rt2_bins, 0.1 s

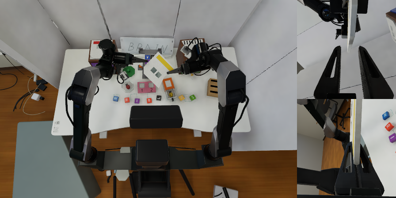R 359 -101 274, -14 97 -19, 49 -9 -87, 5. L 414 21 293, -17 -99 3, 48 -11 -87, 29. Camera -10 8 983, 32 0 -95, -2 -100 0

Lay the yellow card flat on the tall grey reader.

0 128 128 128 128 128 128 255 127 125 128 128 128 128 181
